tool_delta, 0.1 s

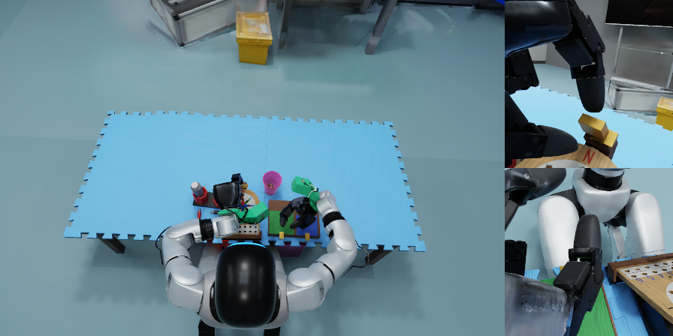R 134 954 368, -54 2 -84, -63 65 42, 32, tips 5 66 126, 2 107 120, -42 46 51. L -22 946 497, 26 76 59, -3 62 -78, 26, tips -5 -71 128, -6 -105 123, -46 -48 60. Camera 1105, 2 85 52, 100 -2 0

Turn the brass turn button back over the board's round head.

R500500500500500500507t500501500i500500500 L503496498503500501506i500501500
